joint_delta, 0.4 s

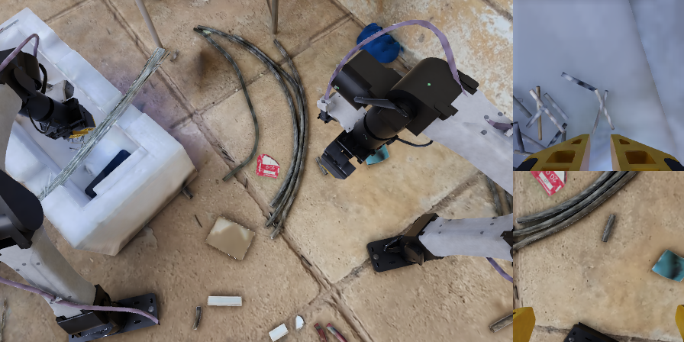R joints 32 78 79 -82 0 0, 210 -223 211, 14 9 -99, 53 -85 0, 93. L joints 4 125 110 -69 12 -7, 451 356 101, 12 -18 -98, 17 -96 20, 12. Camera -3 -1 796, 33 -4 -94, -21 -98 -3

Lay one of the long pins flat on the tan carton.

R500500500500500500501 L501524504497502501499
